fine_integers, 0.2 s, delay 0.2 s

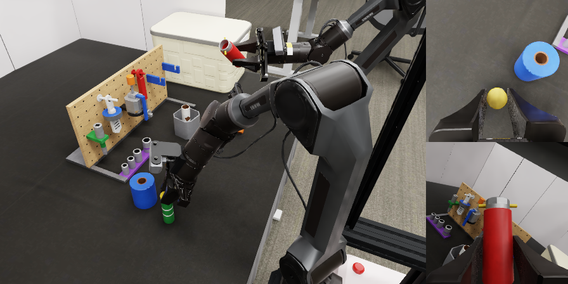R 303 -183 262, 91 41 -3, 36 -77 53, 38. L 320 222 97, 46 26 -85, 49 -87 0, 26. Camera 50 620 639, 29 -71 -64, -93 -38 1
30313,-18339,26151,19340,10258,21194,3770,32049,22206,9729,-27998,-7226,-7987,2557

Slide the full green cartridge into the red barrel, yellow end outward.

30561,-15415,24073,19000,12430,21104,0,32218,21153,12262,-28456,-7637,-7895,0
